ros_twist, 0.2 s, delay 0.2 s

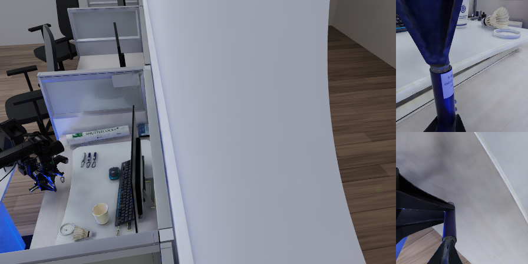R 334 -20 126, -3 -3 -100, 82 -58 -1, 3. L 326 -14 63, 71 -70 -10, -70 -72 2, 11. Camera 874 -1278 1305, 13 79 -60, 99 -16 0

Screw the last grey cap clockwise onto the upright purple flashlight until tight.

right_twist: {linear: {x: -0.003, y: 0.003, z: -0.001}, angular: {x: 0.00, y: -0.01, z: -0.99}}
right_gripper: {position: 0.000}
left_twist: {linear: {x: -0.002, y: -0.001, z: -0.002}, angular: {x: 0.00, y: 0.00, z: 0.00}}
left_gripper: {position: 0.000}
